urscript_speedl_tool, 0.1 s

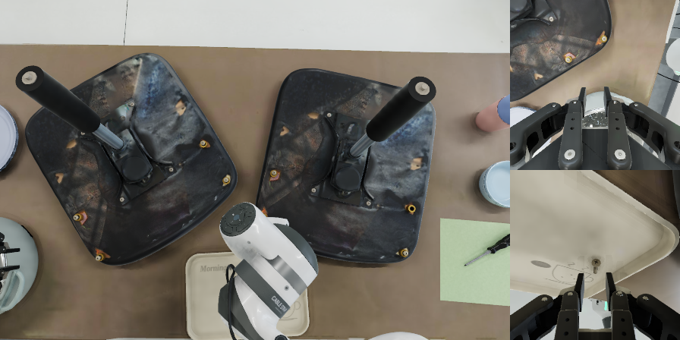R 94 836 -159, 34 81 -48, 82 0 58, 27. L -425 601 -68, 1 100 0, 6 0 -100, 26. Camera 874, 1 99 15, 100 -1 0

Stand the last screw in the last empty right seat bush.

speedl(in_tool([0.020, 0.004, 0.030, 0.00, 0.00, 0.00]), a=5) # right
rq_move(178) # right
speedl(in_tool([0.000, 0.000, 0.000, 0.00, 0.00, 0.00]), a=5) # left
rq_move(180) # left
